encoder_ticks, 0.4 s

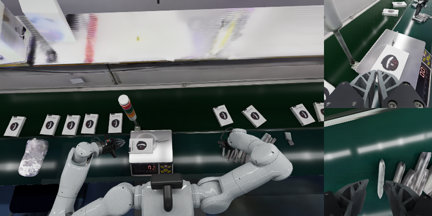R joints -119 47 65 -113 146 27 -5, 269 -421 69, 0 0 -100, -24 -97 0, 31. L joints -9 25 7 -127 -51 27 -59, 293 255 239, 35 -65 -67, -88 -47 0, 0. Camera 50 6 1267, 41 0 -91, -3 -100 -2
693,2580,2792,763,3713,2351,1986,31,1950,2335,2133,600,1462,2350,1377,0

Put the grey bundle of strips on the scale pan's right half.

698,2565,2777,755,3721,2342,1971,32,1950,2335,2133,600,1462,2350,1377,0
